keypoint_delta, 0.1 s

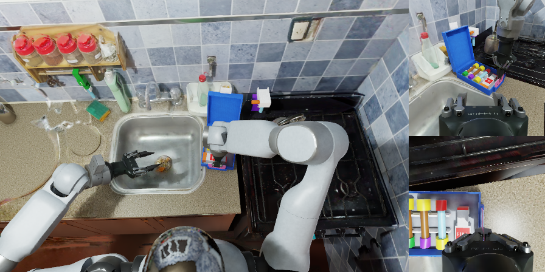R 31 1091 387, -2 100 0, -14 0 -99, 3. L -205 947 361, 75 50 43, 49 0 -87, 52. Camera 1143, -2 90 43, 100 2 0

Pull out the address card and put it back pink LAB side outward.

R500508500499500496501500505 L500500500500500500500500500
